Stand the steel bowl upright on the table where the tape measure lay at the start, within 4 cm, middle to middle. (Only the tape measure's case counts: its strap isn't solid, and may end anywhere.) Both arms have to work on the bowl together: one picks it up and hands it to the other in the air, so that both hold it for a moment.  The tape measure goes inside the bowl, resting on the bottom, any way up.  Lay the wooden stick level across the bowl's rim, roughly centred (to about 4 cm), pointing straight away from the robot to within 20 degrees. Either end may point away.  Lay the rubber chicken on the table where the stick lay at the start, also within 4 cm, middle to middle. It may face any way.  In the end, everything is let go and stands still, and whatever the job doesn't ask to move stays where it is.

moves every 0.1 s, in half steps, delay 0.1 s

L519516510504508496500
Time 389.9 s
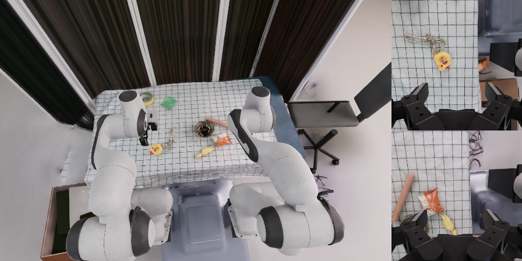C560 R557741381500600499503499400085e562654263 L431739376501600499504499400085e438654259

L538530522507518493500
L567556536513528487487
L578566546517534486487
L588574550522536484481
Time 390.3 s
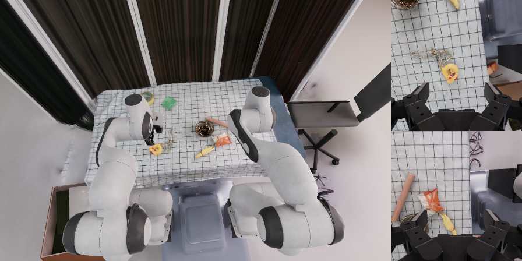C560 R557741381500600499503499400085e562654263 L441746381508600506488507401077e435652263

L588576550522538484491
L589576555523538486483
L589576553523538486491
L591574553527538489483
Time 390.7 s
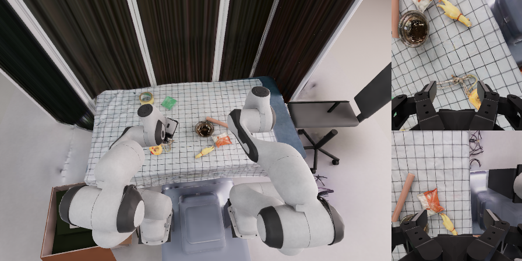C560 R557741381500600499503499400085e562654263 L460762392521596518461525411058e431648278

L589574553527536489491
L589576555527534491485
L589578557527532491493
L585584560527530492489e631534621
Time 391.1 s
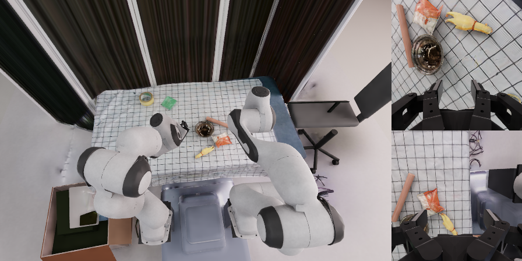C560 R557741381500600499503499400085e562654263 L479777402534590528443543430037e438648304

L590604563529528495495e649550623
L587610556524522498500e644558614
L581606554520516500500e633564601
L557574538514508499500e590548567
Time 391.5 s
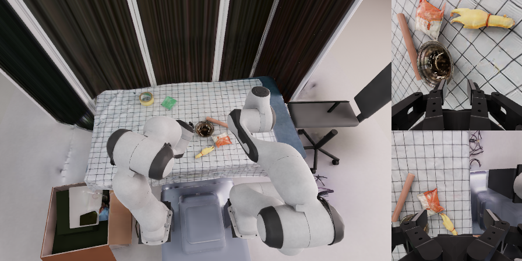C560 R557741381500600499503499400085e562654263 L488788409539586532437550441032e452651317

L524534520506502499500e539524530
L497492506
L492488501
L500504496
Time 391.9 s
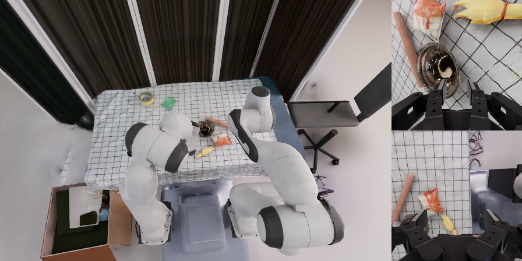C560 R557741381500600499503499400085e562654263 L493794412540585535436553445032e462657324

L504506498
hold
hold
hold
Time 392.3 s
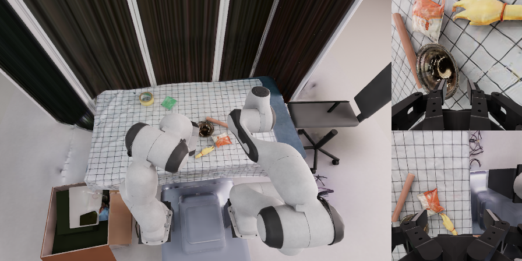C560 R557741381500600499503499400085e562654263 L493795412540585534436553445032e462657324

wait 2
L508516505
L513530511
L517538516
L515532513
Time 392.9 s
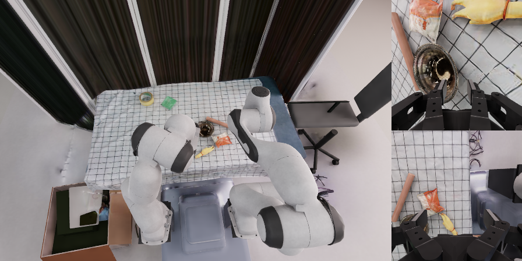C560 R557741381500600499503499400085e562654263 L495799413540585534435553445032e467660325

L511524513
L509522513
L511524513
L513526511
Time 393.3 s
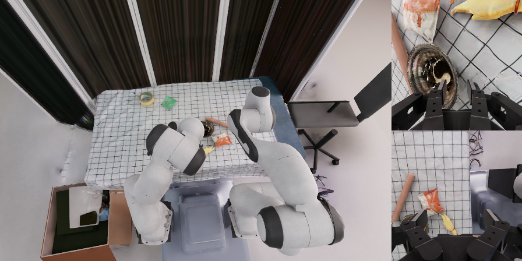C560 R557741381500600499503499400085e562654263 L497805416540585534436553445032e477665325

L509516507500500500468e539524490
L504504504500500500468e532516483
L500498500500500500471
L498500498500498500481
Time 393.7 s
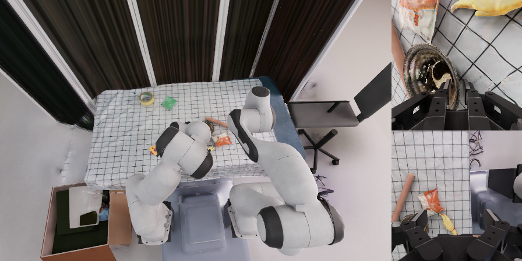C560 R557741381500600499503499400085e562654263 L499807417540585534435553445014e484669324

L496500502500498500491
L498500500500500500493
L500500498500500500493
L500500500500500500493
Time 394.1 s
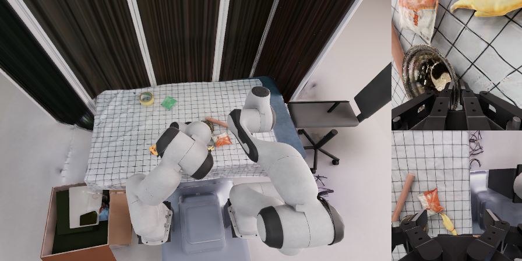C560 R557741381500600499503499400085e563654264 L499807417540585534435553445007e483668323

R485508509502488504500 L500480500
R470516517503476510500 L500462500
R447530533504462516488 L490438495
R438536540506450521488 L477430488500504500493e447450467
R427538545510446523484 L456440480500508500493e439452470
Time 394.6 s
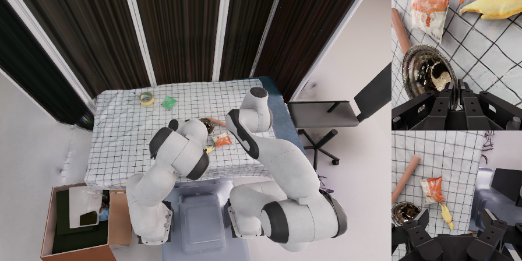C560 R549745385491600501526503404077e566652269 L498799417540585534435553445007e478664321

R429536546512446523492 L442454474498510500493
R427536547516446524486 L430472471498512500493
R427538547518446522491 L426476473500512498493
R427538547522446522486 L430482473500512498493
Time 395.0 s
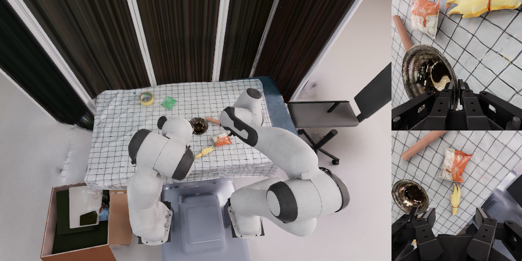C560 R533752394474597504562519424059e570648283 L485790413542585531431552450007e464655317

R427538545522446522492 L432482471498514498493
R425542547524448520487 L446482479498512498493
R423546549526450521492 L455486484500508498493
R417558546526456519488 L481494490
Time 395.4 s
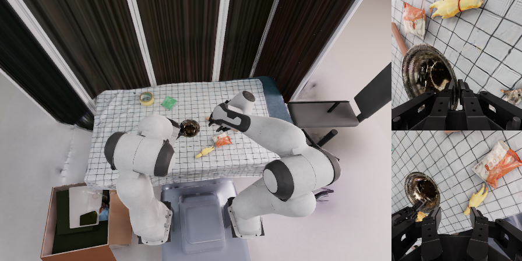C560 R518761403458591506582541459042e568647299 L472787408545585527428553456007e450651315

R419568545527460517494 L496498496
R439564532517476510495 L504500500
R456554522507492507500
R483522510
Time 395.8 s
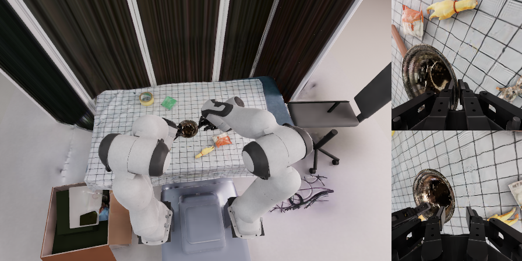C560 R503774410448585508584552486032e556648316 L470786407546585527427553457007e447650315

R496504504
R502496500
hold
hold
